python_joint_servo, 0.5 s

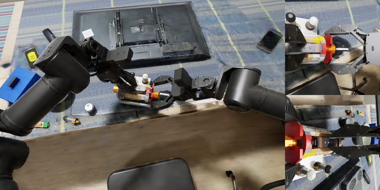R joints -56 -65 70 -121 -59 30 19, 444 -53 60, 26 74 -62, 95 -32 1, 88. L joints -75 36 -69 -94 15 36 -79, 468 22 110, -11 -48 -87, -95 31 -5, 21. Camera 184 30 691, 38 -7 -92, -17 -98 0
right.servo_j([-0.983, -1.139, 1.222, -2.105, -1.036, 0.520, 0.340])
right.gripper.move(0.088)
left.servo_j([-1.317, 0.620, -1.211, -1.640, 0.255, 0.629, -1.381])
left.gripper.move(0.021)

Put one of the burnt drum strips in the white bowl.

right.gripper.move(0.048)
left.servo_j([-1.336, 0.599, -1.206, -1.660, 0.264, 0.674, -1.389])
left.gripper.move(0.000)
